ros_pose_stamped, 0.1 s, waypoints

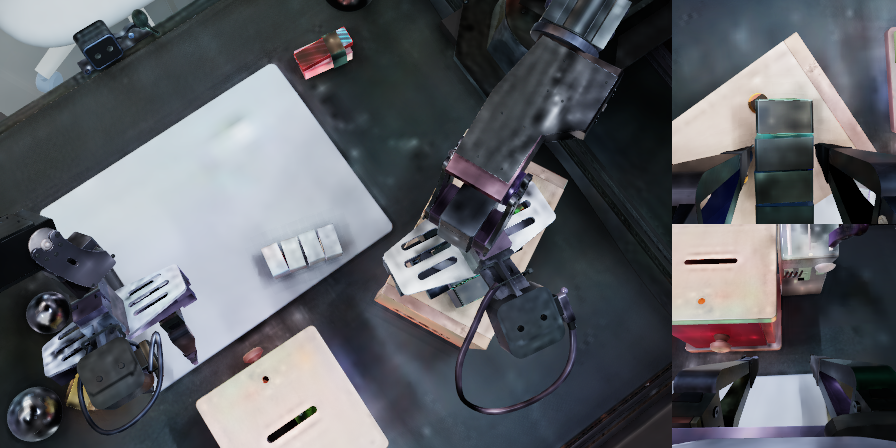R 89 -128 101, 64 -2 -77, -5 -100 -1, 47. L 173 179 149, 21 -3 -98, -15 -99 0, 44. Camera 164 30 794, -15 11 -98, 57 82 1
right_pose: {position: {x: 0.0891, y: -0.1278, z: 0.1015}, orientation: {x: 0.941, y: -0.024, z: 0.339, w: 0.003}}
right_gripper: {position: 0.0465}
left_pose: {position: {x: 0.1727, y: 0.1788, z: 0.1490}, orientation: {x: 0.992, y: -0.073, z: 0.107, w: 0.009}}
left_gripper: {position: 0.0439}

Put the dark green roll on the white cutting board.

right_pose: {position: {x: 0.0890, y: -0.1276, z: 0.1013}, orientation: {x: 0.941, y: -0.024, z: 0.338, w: 0.000}}
right_gripper: {position: 0.0481}
left_pose: {position: {x: 0.1701, y: 0.1802, z: 0.1467}, orientation: {x: 0.991, y: -0.079, z: 0.106, w: 0.005}}
left_gripper: {position: 0.0234}
